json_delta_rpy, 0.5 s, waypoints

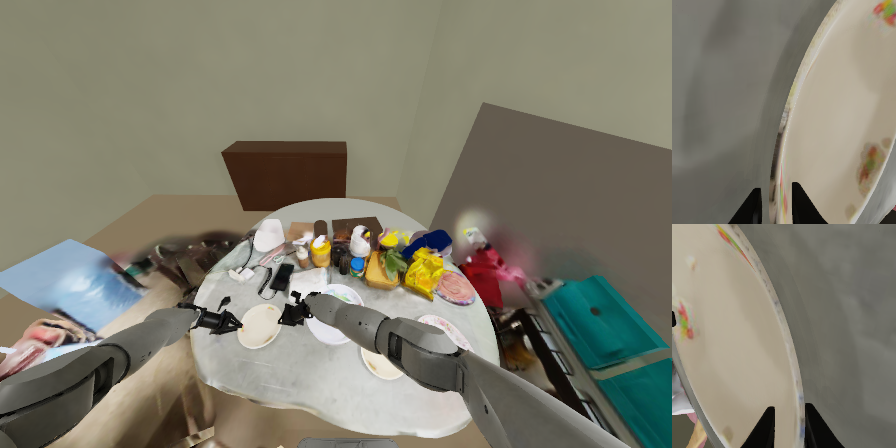R 507 300 26, -7 75 -66, 6 -66 -75, 14. L 487 479 21, 6 -74 -67, 6 -66 75, 14. Base. Camera 155 59 880, 77 1 -64, 1 -100 0

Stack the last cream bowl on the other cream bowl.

{"right": {"position": {"x": -1.4, "y": -35.6, "z": 44.7}, "rotation": {"roll": -1.5, "pitch": 0.3, "yaw": 0.2}}, "left": {"position": {"x": -6.4, "y": 25.5, "z": 51.2}, "rotation": {"roll": 0.2, "pitch": 0.7, "yaw": -0.3}}}
